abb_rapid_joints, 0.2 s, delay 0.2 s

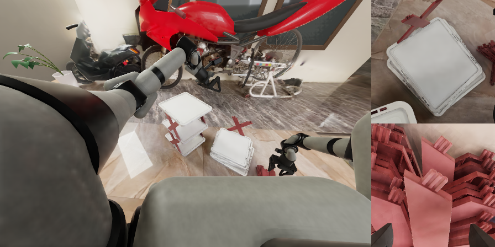R joints -36 54 -60 -48 100 59 7, 307 -455 102, -21 11 -97, -46 -89 0, 53. L joints -60 9 -34 -76 24 63 -57, 600 -90 468, 4 -70 -71, -90 -34 28, 89. Torso joints 35. Base. Camera 63 59 751, 70 0 -71, 0 -100 0
T_ROB_R: MoveAbsJ [-35.5,54.0,-60.2,-48.4,99.8,58.7,6.7], vmax, fine, tool0;
T_ROB_R: g_MoveTo 53.2;
T_ROB_L: MoveAbsJ [-59.6,8.6,-33.5,-76.3,24.2,63.5,-56.7], vmax, fine, tool0;
T_ROB_L: g_MoveTo 88.9;
Set_torso [34.8];
Set_base [0.0,0.0,0.0];

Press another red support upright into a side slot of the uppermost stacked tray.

T_ROB_R: MoveAbsJ [-34.6,51.3,-59.0,-44.8,96.9,58.5,4.2], vmax, fine, tool0;
T_ROB_R: g_MoveTo 51.2;
